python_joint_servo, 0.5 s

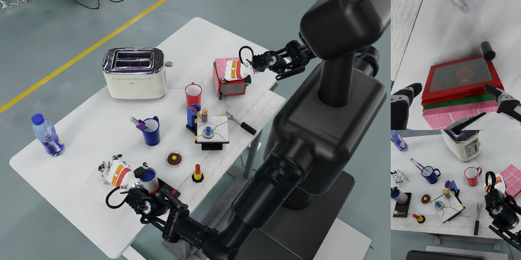R joints 39 -41 27 106 -121 33 -36, 412 -234 112, 13 -22 -97, 86 51 0, 78, tips -15 82 203, -18 182 213, -23 117 143, -43 121 142, -62 127 142. L joints -6 26 -83 -74 96 -9 -5, 466 319 134, 32 -77 -55, 95 29 16, 81, tips 0 97 183, 5 201 188, 14 135 130, 34 139 128, 53 146 127. Camera -84 644 1135, 37 -46 -81, -78 -63 0
right.servo_j([0.688, -0.709, 0.475, 1.857, -2.119, 0.584, -0.625])
right.gripper.move(0.078)
right.move_thumb(-0.015, 0.082, 0.203)
right.move_index(-0.018, 0.182, 0.213)
right.move_middle(-0.023, 0.117, 0.143)
right.move_ring(-0.043, 0.121, 0.142)
right.move_little(-0.062, 0.127, 0.142)
left.servo_j([-0.110, 0.448, -1.448, -1.298, 1.673, -0.163, -0.080])
left.gripper.move(0.081)
left.move_thumb(0.000, 0.097, 0.183)
left.move_index(0.005, 0.201, 0.188)
left.move_middle(0.014, 0.135, 0.130)
left.move_ring(0.034, 0.139, 0.128)
left.move_little(0.053, 0.146, 0.127)

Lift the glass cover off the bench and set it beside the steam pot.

right.servo_j([0.633, -0.683, 0.553, 1.857, -2.174, 0.631, -0.589])
right.gripper.move(0.085)
right.move_thumb(-0.015, 0.083, 0.203)
right.move_index(-0.018, 0.181, 0.213)
left.servo_j([-0.147, 0.541, -1.322, -1.390, 1.811, -0.233, -0.226])
left.gripper.move(0.054)
left.move_thumb(0.000, 0.107, 0.184)
left.move_index(0.006, 0.190, 0.188)
